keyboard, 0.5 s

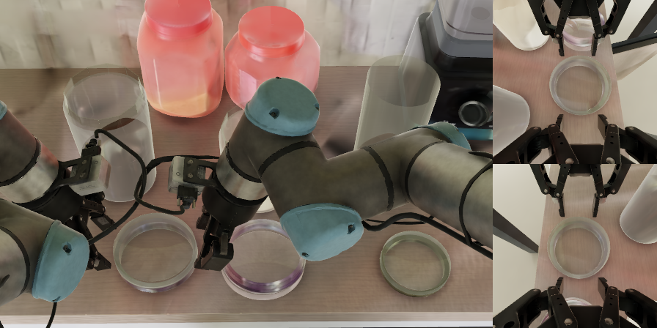R -66 824 486, -34 94 0, -1 0 100, 60. L -207 820 483, 34 94 0, 0 0 -100, 59. Camera 861, -1 79 61, 100 1 0

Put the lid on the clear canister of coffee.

R> a10 r1 L> d10 r1
